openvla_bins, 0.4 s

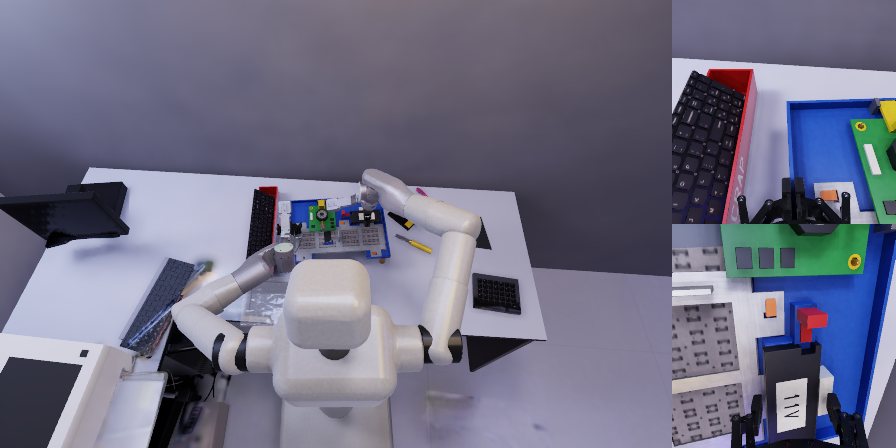R 113 -36 1395, -1 27 96, -6 -96 27, 62. L -175 0 1396, -6 -43 90, 100 -6 3, 4. Camera 1288, 0 -51 -86

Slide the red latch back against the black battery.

128 126 124 128 128 128 227 128 128 128 128 128 128 0
